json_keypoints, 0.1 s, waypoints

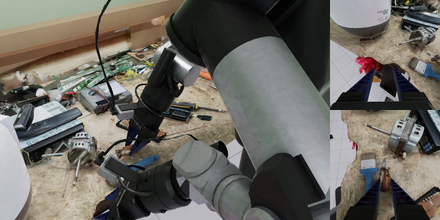R 300 167 30, 16 57 -81, 97 -26 1, 29. L 172 348 59, 71 39 -59, 47 -88 -1, 55. Camera -225 549 637, 57 -58 -59, -71 -70 0
{"right": {"points": [281.3, 98.9, 126.8, 276.7, 173.7, 29.9, 324.1, 160.8, 30.1]}, "left": {"points": [86.7, 301.8, 129.8, 189.9, 315.2, 59.2, 154.2, 381.6, 59.7]}}

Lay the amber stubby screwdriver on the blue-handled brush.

{"right": {"points": [279.7, 102.0, 118.3, 289.8, 172.4, 21.1, 309.0, 167.0, 21.2]}, "left": {"points": [87.0, 301.3, 129.5, 190.6, 313.9, 59.0, 154.7, 381.3, 59.5]}}
